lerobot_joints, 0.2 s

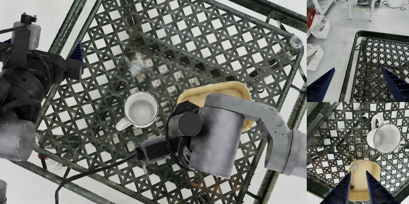R joints -51 -43 69 -113 -46 76 -125, 286 -70 130, 7 19 -98, 89 42 15, 34. L joints 3 7 0 -119 14 53 97, 442 211 207, 81 -14 -57, -16 -99 2, 103. Camera 166 -16 1118, 18 2 -98, 9 -100 0
{"right_j1.pos": -50.9, "right_j2.pos": -42.6, "right_j3.pos": 69.0, "right_j4.pos": -113.3, "right_j5.pos": -46.1, "right_j6.pos": 75.7, "right_j7.pos": -124.8, "right_grip.pos": 33, "left_j1.pos": 3.1, "left_j2.pos": 7.2, "left_j3.pos": 0.4, "left_j4.pos": -119.2, "left_j5.pos": 13.9, "left_j6.pos": 53.4, "left_j7.pos": 96.8, "left_grip.pos": 100}

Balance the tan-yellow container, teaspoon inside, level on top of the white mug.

{"right_j1.pos": -48.6, "right_j2.pos": -46.5, "right_j3.pos": 69.2, "right_j4.pos": -115.9, "right_j5.pos": -43.4, "right_j6.pos": 76.5, "right_j7.pos": -121.7, "right_grip.pos": 33, "left_j1.pos": 3.1, "left_j2.pos": 7.2, "left_j3.pos": 0.4, "left_j4.pos": -119.2, "left_j5.pos": 13.9, "left_j6.pos": 53.4, "left_j7.pos": 96.8, "left_grip.pos": 100}
